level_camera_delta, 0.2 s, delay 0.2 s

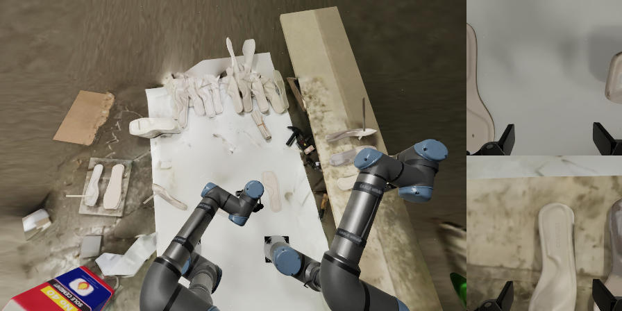R 617 895 85, 3 98 -18, -19 18 97, 87. L 87 1122 29, -1 100 -1, -98 -1 -17, 87. Camera 1215, 0 98 21, 100 0 0

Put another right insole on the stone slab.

R500500500500500500501 L643507486501497499501
